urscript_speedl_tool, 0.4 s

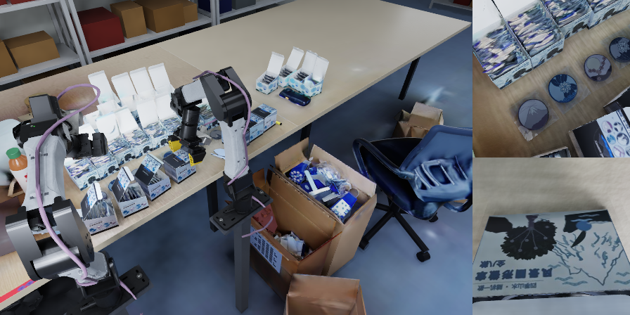R -190 770 871, -21 95 -25, 72 -3 -69, 91. L -428 574 682, -10 72 69, 98 -4 19, 93. Camera 836, 0 66 75, 100 1 0

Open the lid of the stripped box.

speedl(in_tool([0.005, -0.001, -0.010, 0.01, -0.10, 0.00]), a=5) # right
rq_move(7) # right
speedl(in_tool([0.000, 0.000, 0.000, 0.00, 0.00, 0.00]), a=5) # left
rq_move(0) # left
